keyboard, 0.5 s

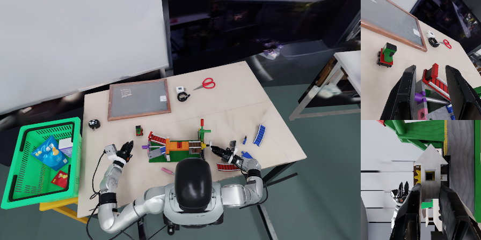R 143 1024 431, -87 1 49, 0 100 -1, 20. L -265 921 419, 27 17 95, 76 -64 -10, 30. Camera 1095, -2 86 51, 100 2 0

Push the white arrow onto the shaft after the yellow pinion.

R> a12 s1 x20
